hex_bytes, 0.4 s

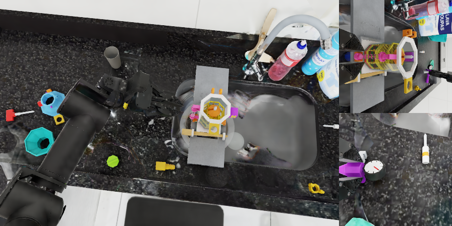R 662 844 78, -26 94 22, 97 26 3, 26. L 30 784 267, 86 50 -10, -11 0 -99, 18. Camera 884, 0 95 31, 100 0 0

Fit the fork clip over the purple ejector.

8FA62C6F386494A750E3F800800800800800800D09
